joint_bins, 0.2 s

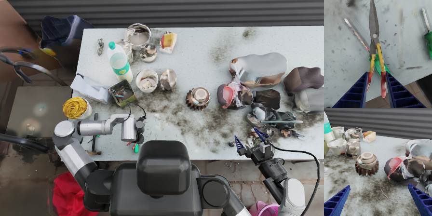R joints 75 -51 -52 -124 11 -42 -10, 242 -427 258, 90 34 -27, 36 -93 2, 103. L joints -69 60 -67 -131 76 88 32, 245 143 59, 0 0 -100, -49 -87 0, 33. Camera 52 -25 1171, 33 1 -94, 0 -100 -1

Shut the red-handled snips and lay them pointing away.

128 128 128 128 128 128 128 255 152 160 133 116 121 113 82 0
